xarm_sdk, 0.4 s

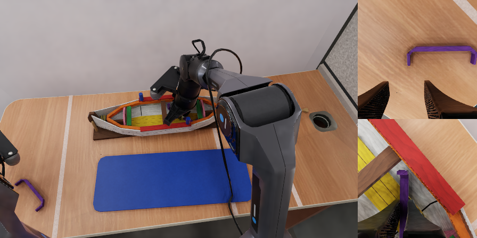R 402 -52 32, 13 14 -98, 74 -67 1, 9. L 235 417 55, 0 1 -100, -75 -67 -1, 42. Camera -31 6 646, 56 -7 -83, -12 -99 0
right.set_servo_cartesian([401.7, -52.5, 31.7, 179.7, -11.1, 47.8])
right.set_gripper_position(79)
left.set_servo_cartesian([235.4, 417.1, 55.4, -179.6, 0.3, -48.2])
left.set_gripper_position(357)

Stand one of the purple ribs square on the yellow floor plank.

right.set_servo_cartesian([401.6, -52.0, 31.6, 179.8, -11.2, 47.7])
right.set_gripper_position(194)
left.set_servo_cartesian([235.1, 417.1, 55.5, -179.6, 0.3, -48.2])
left.set_gripper_position(361)
